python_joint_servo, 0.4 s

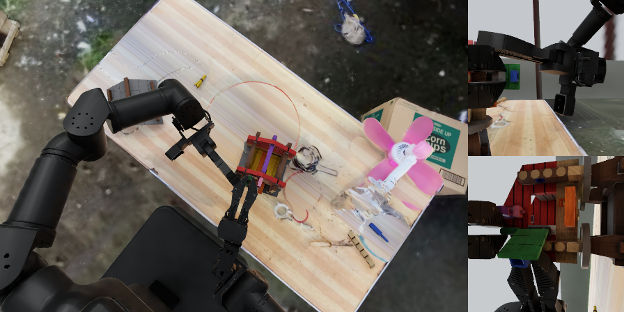R joints -37 -45 92 -118 153 17 69, 425 1 197, 93 32 16, -33 94 -1, 10. L joints -71 34 -92 -54 -74 -65 66, 402 35 137, -20 -98 0, 1 0 -100, 14. Camera 342 -12 985, 14 11 -98, 62 -78 0
right.servo_j([-0.639, -0.784, 1.599, -2.061, 2.670, 0.302, 1.198])
right.gripper.move(0.010)
left.servo_j([-1.242, 0.599, -1.604, -0.946, -1.286, -1.135, 1.144])
left.gripper.move(0.014)

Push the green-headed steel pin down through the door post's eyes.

right.servo_j([-0.629, -0.773, 1.603, -2.031, 2.679, 0.325, 1.194])
right.gripper.move(0.000)
left.servo_j([-1.191, 0.683, -1.557, -1.052, -1.149, -1.091, 0.968])
left.gripper.move(0.000)
